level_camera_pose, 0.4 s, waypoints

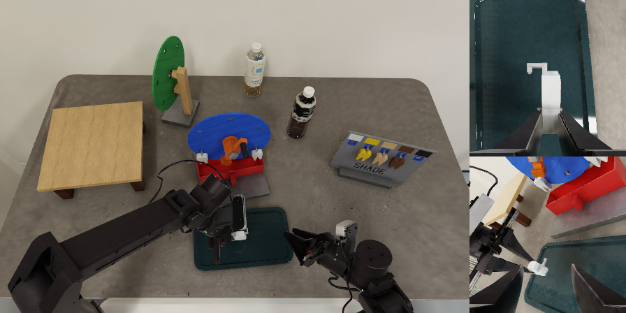R 144 719 204, -74 30 60, 59 71 38, 41. L 0 790 217, 45 89 -5, 4 -7 -100, 13. Camera 873, 1 87 50, 100 -1 0
R536680301426530560559571538041 L500697304545589495504493400013

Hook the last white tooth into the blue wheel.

R523680302428531562561571536042 L499693306558581510519498402000
